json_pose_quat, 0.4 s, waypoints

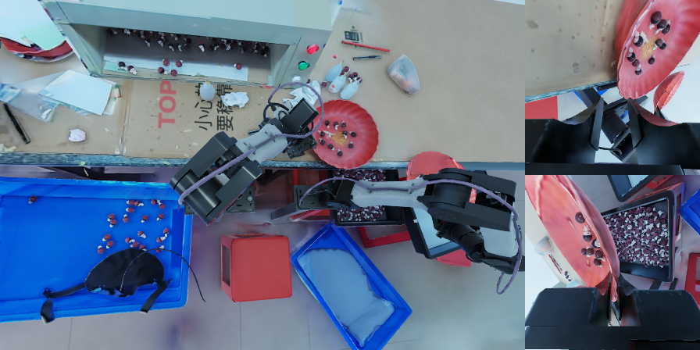R -74 -513 81, 50 -36 -79, -74 30 -61, 6. L 146 -100 74, 24 -59 -77, 29 -72 64, 37. Camera -116 205 827, 23 -20 -95, -6 -98 19
{"right": {"position": [-0.074, -0.513, 0.081], "rotation": [0.120, -0.508, 0.797, -0.303], "gripper": 0.006}, "left": {"position": [0.146, -0.100, 0.074], "rotation": [0.332, 0.924, 0.180, 0.066], "gripper": 0.037}}

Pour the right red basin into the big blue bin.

{"right": {"position": [-0.072, -0.514, 0.077], "rotation": [0.167, -0.453, 0.818, -0.311], "gripper": 0.000}, "left": {"position": [0.151, -0.110, 0.084], "rotation": [0.362, 0.911, 0.185, 0.074]}}
